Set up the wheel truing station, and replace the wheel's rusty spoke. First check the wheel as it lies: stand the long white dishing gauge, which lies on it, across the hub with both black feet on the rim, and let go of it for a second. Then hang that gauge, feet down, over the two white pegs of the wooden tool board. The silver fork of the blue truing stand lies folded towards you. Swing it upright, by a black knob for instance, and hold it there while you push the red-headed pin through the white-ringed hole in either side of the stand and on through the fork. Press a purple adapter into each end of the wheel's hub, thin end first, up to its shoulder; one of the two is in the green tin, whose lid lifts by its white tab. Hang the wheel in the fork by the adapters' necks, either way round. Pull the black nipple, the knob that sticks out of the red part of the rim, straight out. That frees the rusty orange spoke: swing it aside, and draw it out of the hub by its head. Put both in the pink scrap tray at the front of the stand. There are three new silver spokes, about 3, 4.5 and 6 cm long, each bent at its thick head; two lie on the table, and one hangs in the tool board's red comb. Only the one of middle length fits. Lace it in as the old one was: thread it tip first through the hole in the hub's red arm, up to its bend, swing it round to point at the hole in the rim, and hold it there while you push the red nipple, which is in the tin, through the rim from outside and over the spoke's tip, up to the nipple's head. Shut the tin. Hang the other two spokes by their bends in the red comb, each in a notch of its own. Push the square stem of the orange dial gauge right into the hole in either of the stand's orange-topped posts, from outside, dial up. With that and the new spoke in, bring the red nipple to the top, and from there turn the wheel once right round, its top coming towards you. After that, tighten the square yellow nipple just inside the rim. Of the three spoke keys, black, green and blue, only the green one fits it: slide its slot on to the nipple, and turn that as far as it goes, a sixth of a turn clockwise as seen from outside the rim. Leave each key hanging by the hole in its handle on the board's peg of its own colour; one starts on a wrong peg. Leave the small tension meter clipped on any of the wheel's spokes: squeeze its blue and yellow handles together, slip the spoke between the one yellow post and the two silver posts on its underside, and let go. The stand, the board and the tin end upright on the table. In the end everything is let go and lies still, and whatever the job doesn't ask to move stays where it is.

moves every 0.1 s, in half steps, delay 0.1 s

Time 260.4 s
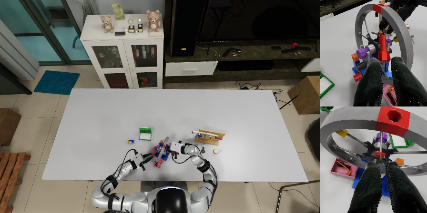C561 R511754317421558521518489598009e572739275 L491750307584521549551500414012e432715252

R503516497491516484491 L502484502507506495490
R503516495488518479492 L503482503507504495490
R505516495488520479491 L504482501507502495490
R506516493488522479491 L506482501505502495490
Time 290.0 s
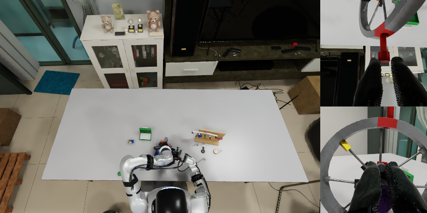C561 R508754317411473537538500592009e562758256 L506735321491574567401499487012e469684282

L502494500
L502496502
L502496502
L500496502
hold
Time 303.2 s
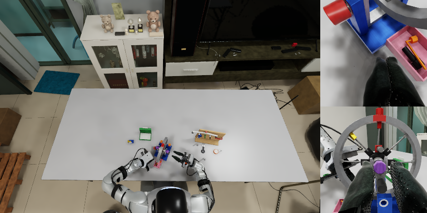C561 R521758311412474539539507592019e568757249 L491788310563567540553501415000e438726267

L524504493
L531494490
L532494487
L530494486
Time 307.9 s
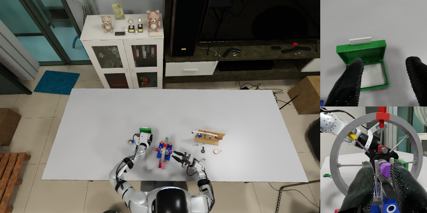C561 R521758311412474539539507592019e568757249 L481768348518547586598498480046e446729275

L463504527505482505500
L466502525505484505500
L470502522505486505500
L470502522505486505500
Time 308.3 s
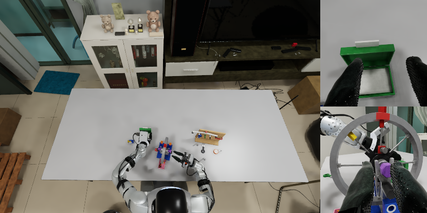C561 R521758311412474539539507592019e568757249 L479770351513545588599498487047e448731277

L471502520503486505500
L474498517503490505500
L473496510503492507500
L478494507503494507500
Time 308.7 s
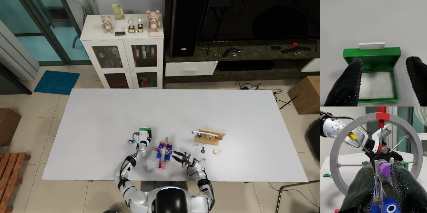C561 R521758311412474539539507592019e568757249 L478771353509544589600498491047e450732278

L480494508503494507500
L480494508503496507500
L480494506501496506500
L485494505501496504500
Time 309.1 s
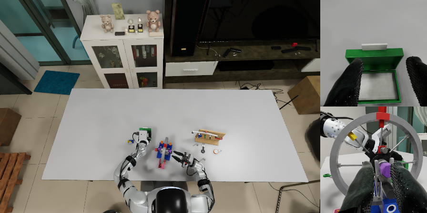C561 R521758311412474539539507592019e568757249 L477771354508544589600498492047e450732278

L489496504
L495496503
L497496503
hold
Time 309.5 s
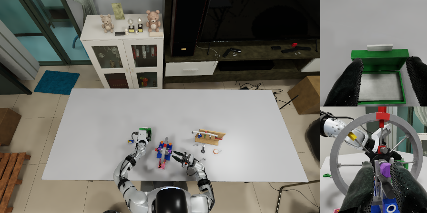C561 R521758311412474539539507592019e568757249 L475771354506544590600500493047e450732278

hold
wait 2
L500506510
L500510518
L499512522
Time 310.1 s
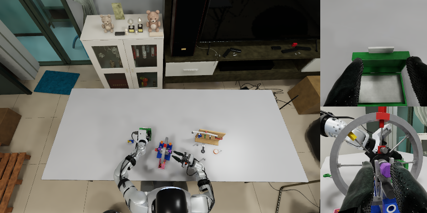C561 R521758311412474539539507592019e568757249 L475771356506544590600500493047e451732278

L499510514
L497508512
L501508513500500502500
L505510515
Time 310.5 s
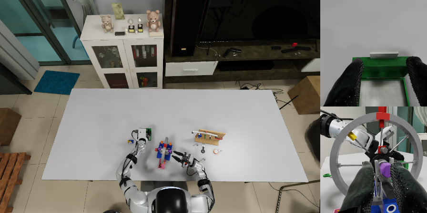C561 R521758311412474539539507592019e568757249 L475772358506544590600500494047e453733280

L501512515
L499510514
L500508510
L501504504500500502495
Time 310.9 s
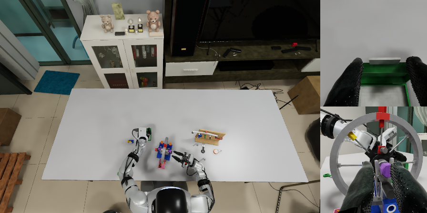C561 R521758311412474539539507592019e568757249 L475773361505544590600500494047e456733282

L502504500500500502495
L504502499500500500495
L504502499500502500495
L504502499500502500495
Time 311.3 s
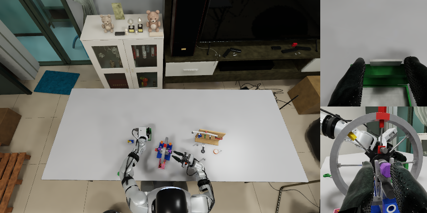C561 R521758311412474539539507592019e568757249 L475774362505544590600500495041e457733282

L504502499500502502495
L502502498500500502495
hold
hold
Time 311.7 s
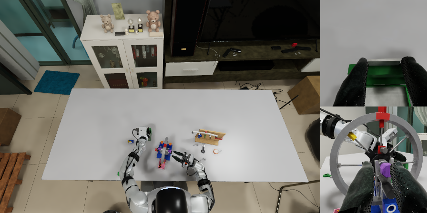C561 R521758311412474539539507592019e568757249 L475774362505544590600501494036e457733282

hold
hold
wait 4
L500500484504500499500
L499500467506500499500
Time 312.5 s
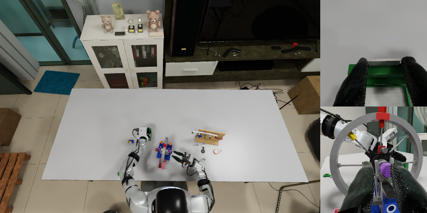C561 R521758311412474539539507592019e568757249 L475774361505544590600501494036e457734281

L498502454511502498500
L500506453511502498500
L500514453511502498500
L502520455508500500500
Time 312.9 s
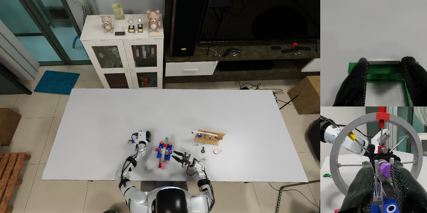C561 R521758311412474539539507592019e568757249 L474774354505538592600501495036e451736277

L503528458508502500500
L501534457508502500500
L499542461
L500546465502502500500
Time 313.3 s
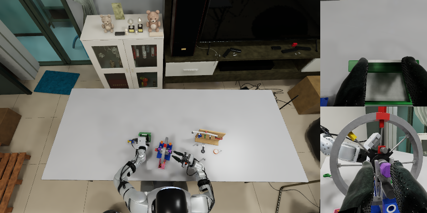C561 R521758311412474539539507592019e568757249 L474775349505529596600500495036e449739272

L500548471
L499544475
L497528485500500502500
L496522489
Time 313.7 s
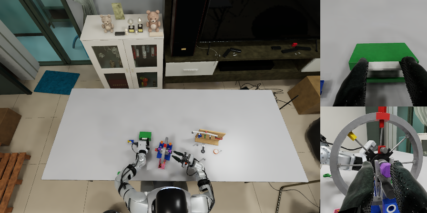C561 R521758311412474539539507592019e568757249 L474781345505529596600500495036e450742270

L496524489
L497528487500500500500
L495530487
L495528487500500502500
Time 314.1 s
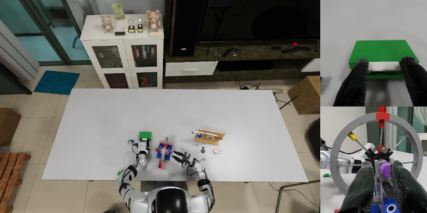C561 R521758311412474539539507592019e568757249 L474783344505527596600500495036e452744269

L496516491
L496514491
L498514491498500502512
L498512491498500502512
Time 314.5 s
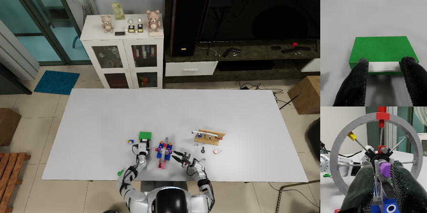C561 R521758311412474539539507592019e568757249 L474785344505526597600500495038e453746268

L497510493498500500508
L497508495
L497506495
L497506497
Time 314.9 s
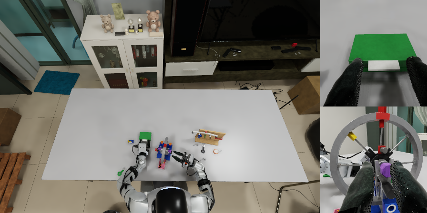C561 R521758311412474539539507592019e568757249 L474786343505526596600500495047e453746268

L497504497
L498504500
hold
hold
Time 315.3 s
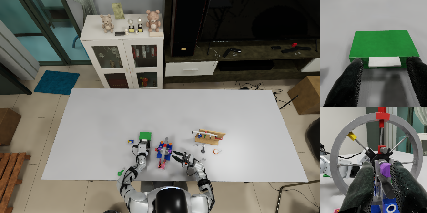C561 R521758311412474539539507592019e568757249 L474787342505527596600501494047e453746268

L502496502
L502496502
L502496502
hold
hold
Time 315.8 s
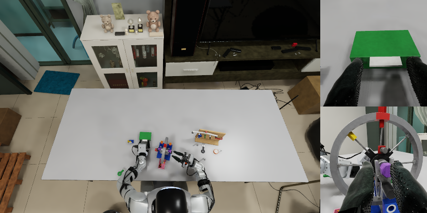C561 R521758311412474539539507592019e569756248 L474787342505527596600501495047e452746267

hold
R530494496492510492500 L499492475
R559488495485520484500 L497486448
R552484495486518489500 L503486451
R551480499488520491500 L510494474
R564486498484524488500 L510498492
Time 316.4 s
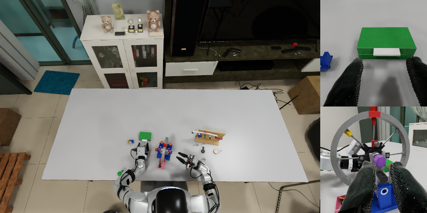C561 R529758309414485548547510588019e575752242 L473785337504527596600500496047e448745265

R554490498486518489500 L501502494
R553496500488520489500 L501502494
R566508500485524486500 L501502494
R556510498489520487500 L501502496
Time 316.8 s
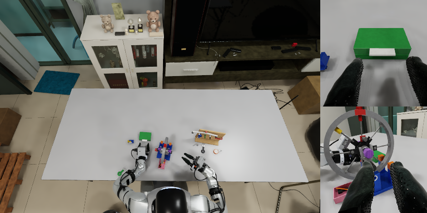C561 R539758308419497559558514580019e580747236 L473784336505526596600500495047e448745264

R557512500489520487500
R566520498485522484500
R560518497487520485500
R562516499487520485500
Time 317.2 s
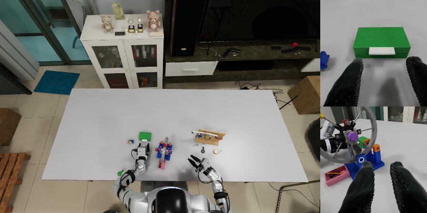C561 R549763307427511567568515572019e583742231 L474785336505527596600500495047e448745264

R570522497485524482500
R562520497487520483500
R564524498489520483500
R570532497488522481500
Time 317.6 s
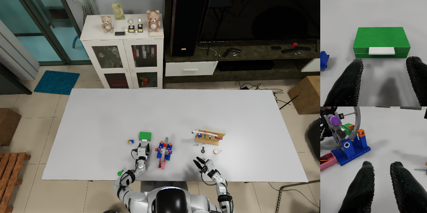C561 R558766306435522573576514563019e585738228 L474785336505527596600500494047e448745264

R568534497486520480500
R567542494486518479500
R567548494486518479500
R569554493486520479500
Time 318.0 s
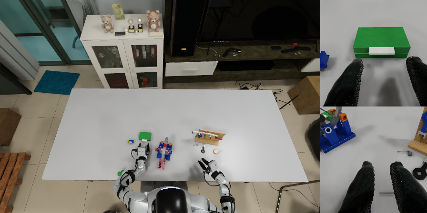C561 R568772305446534577583510555019e585736228 L474785336505527596600500494047e448744264

R550538495491514484500
R540534495493512486500
R536532494494510488500
R536532494494510488500
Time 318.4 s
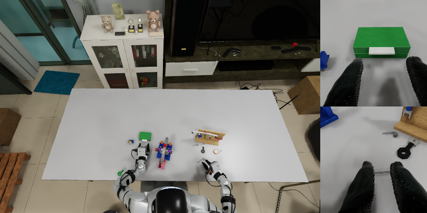C561 R575779304454543578588506548019e585737228 L474785336505527596600500494047e448744264

R534528493494510490500
R530522494494508490500
R526518495495506493500
R523516497495506493500
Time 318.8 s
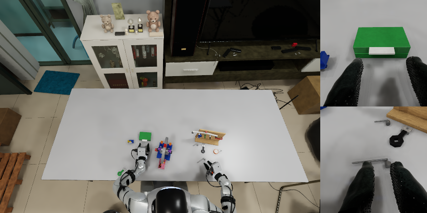C561 R579783303459547578589503545019e584738228 L474785336505527596600500494047e448744264

R523516497497506493500
R522516495497506493500
R522516495497506493500
R517510496497504495500
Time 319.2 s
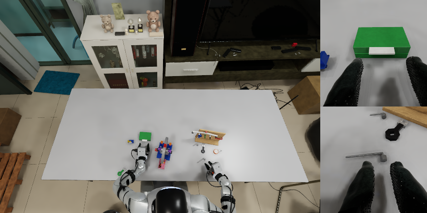C561 R581786303462549578590502543019e584739229 L474785336505527596600500494047e448744264

R513506497
R511504498
R511502498
R511502498
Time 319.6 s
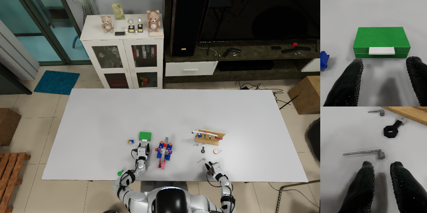C561 R582787303463550578591501542019e584739229 L474785336505527596600500494047e448744264

R509500498
R507500497
R504500499
hold
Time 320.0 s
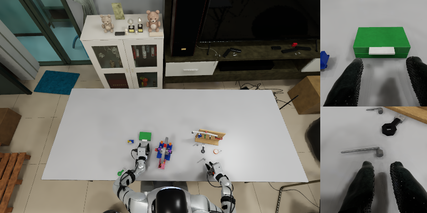C561 R583787302464550578591501541019e584739229 L474785336505527596600500494047e448744264

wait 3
R495506511500496500500
R491512521502492500500
R489518522500490500500
R490516508498492500500
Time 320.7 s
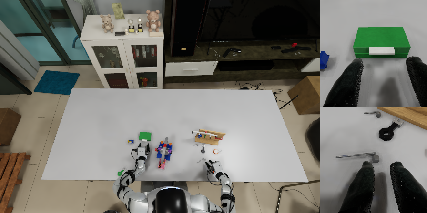C561 R583787306463549579590499543019e584740232 L474785336505527596600500494047e448744264

R491516502
R488514506
R490514510
R490512506
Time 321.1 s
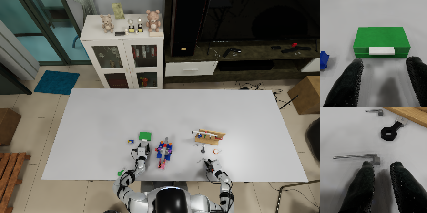C561 R582789307461550578589499545019e584742234 L474785336505527596600500494047e448744264

R491514504500498502500
R488514508
R488512508
R491510502498498502481
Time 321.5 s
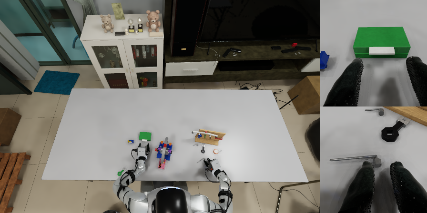C561 R581791309461549578589499546019e583743236 L474785336505527596600500494047e448744264

R494506499498498502481
R494504499498498502491
R494504499498498502491
R492504498500498502491
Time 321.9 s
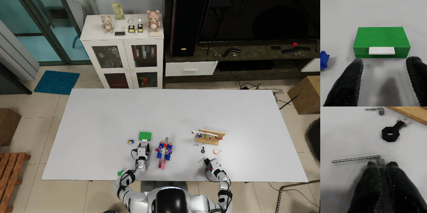C561 R581791309461550577589499546009e583744237 L474785336505527596600500494047e448744264

R494504499
R497504497
R497504497
R498504498
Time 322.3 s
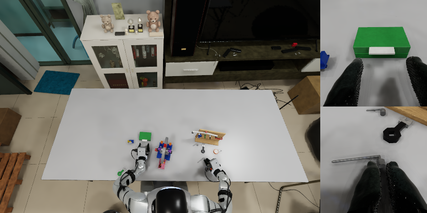C561 R580791309460549577589499546009e583744237 L474785336505527596600500494047e448744264

R498504498
R498504498
hold
hold
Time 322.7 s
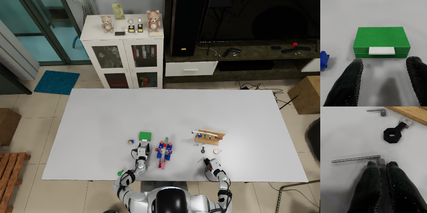C561 R580791309460549577588499547009e583743236 L474785336505527596600500494047e448744264

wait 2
R500480498505500487491
R500460498513500476491
R497424497515504469491
R495392503520510467491
R492380510520512464491
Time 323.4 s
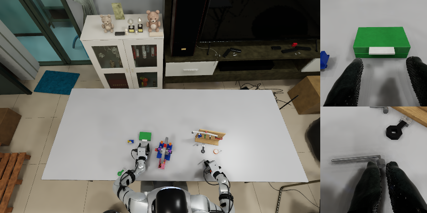C561 R580787305468554578588487545009e584739231 L474785336505527596600500494047e448744264

R490386516522514464491
R501404525521514462491
R506418530519516459491
R513430534517516459491
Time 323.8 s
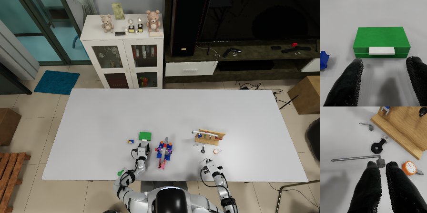C561 R580773305487554583586464537009e587729225 L474785336505527596600500494047e448744264

R515442532515516458491
R519446535515516458491
R521452533513516458491
R520458531512516457491
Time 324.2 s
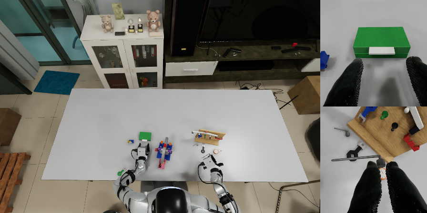C561 R583764311508549587578443525009e589728230 L474785336505527596600500494047e448744264

R522460530512518457491
R521462527510518457491
R523464526508518457491
R523466526508518457491
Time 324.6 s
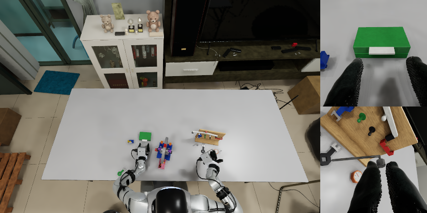C561 R586758316527540588563424514009e590730239 L474785336505527596600500494047e448744264

R523466524508518457491
R525468524508518457491
R529466527510518457491
R531468534512518456491
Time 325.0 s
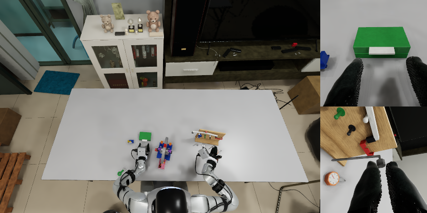C561 R589753321544528585544411507009e589733249 L474785336505527596600500494047e448744264

R533470536512518456491
R535476545512518456491
R536482549512518457491
R529486537511512470491
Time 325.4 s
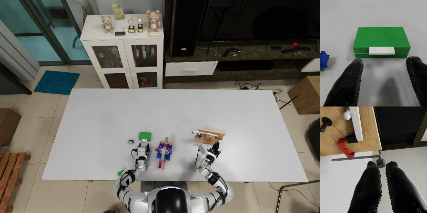C561 R594751328557513581522402500009e586736258 L474785336505527596600500494047e448744264

R524490532509508477491
R518488531510504482491
R515486534512504484491
R514486528511504486491
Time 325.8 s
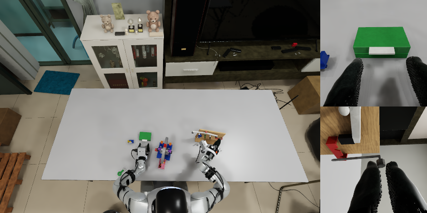C561 R598753332563505578509400499009e583737263 L474785336505527596600500494047e448744264

R511482525511502488491
R509480525510502490491
R509480525512500490491
R507482524512500492491
